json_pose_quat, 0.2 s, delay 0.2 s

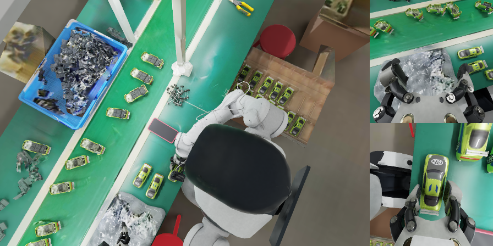R 200 89 29, -8 58 -81, 99 16 2, 56. L 329 467 209, 77 -24 -59, -27 -96 3, 120. Camera 196 13 1253, 7 -14 -99, -89 -46 0
{"right": {"position": [0.200, 0.089, 0.029], "rotation": [0.227, -0.616, -0.726, -0.205], "gripper": 0.056}, "left": {"position": [0.329, 0.467, 0.209], "rotation": [0.076, 0.885, -0.114, 0.446], "gripper": 0.120}}

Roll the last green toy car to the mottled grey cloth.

{"right": {"position": [0.191, 0.166, 0.023], "rotation": [0.222, -0.642, -0.705, -0.203], "gripper": 0.049}, "left": {"position": [0.329, 0.467, 0.210]}}
